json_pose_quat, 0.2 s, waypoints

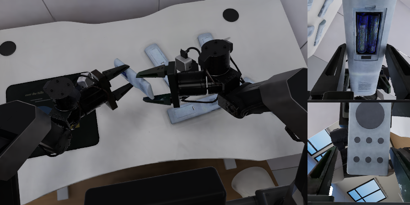R 338 -17 200, 16 96 -22, -50 -12 -86, 70. L 396 25 151, 47 -87 -15, 53 14 84, 49. Camera 102 -1 778, 32 -5 -95, -15 -99 0
{"right": {"position": [0.338, -0.017, 0.200], "rotation": [0.615, -0.741, 0.251, 0.103], "gripper": 0.070}, "left": {"position": [0.396, 0.025, 0.151], "rotation": [0.650, 0.655, 0.385, -0.020], "gripper": 0.049}}

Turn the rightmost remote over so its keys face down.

{"right": {"position": [0.322, -0.038, 0.211], "rotation": [0.611, -0.748, 0.241, 0.094]}, "left": {"gripper": 0.035}}
